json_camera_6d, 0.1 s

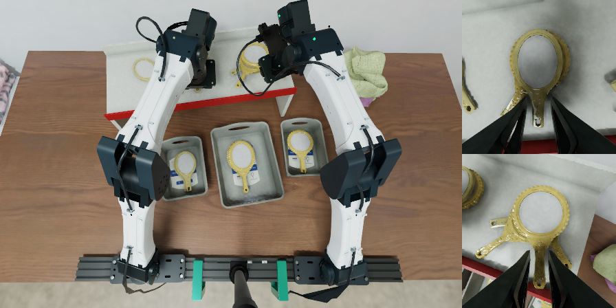R 103 -237 715, -27 -14 95, 88 -44 18, 29. L -95 -208 725, -6 -5 100, 100 -4 6, 37. Camera 792, 1 -34 -94
{"right": {"position": [0.103, -0.237, 0.715], "rotation": [-0.391, -0.889, -0.239, 0.881, -0.437, 0.183], "gripper": 0.029}, "left": {"position": [-0.095, -0.208, 0.725], "rotation": [-0.037, -0.998, -0.056, 0.998, -0.040, 0.058], "gripper": 0.037}}

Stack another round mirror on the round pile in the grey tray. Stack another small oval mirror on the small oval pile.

{"right": {"position": [0.104, -0.234, 0.719], "rotation": [-0.392, -0.892, -0.226, 0.881, -0.434, 0.186], "gripper": 0.000}, "left": {"position": [-0.097, -0.206, 0.724], "rotation": [-0.042, -0.998, -0.050, 0.997, -0.045, 0.067], "gripper": 0.000}}
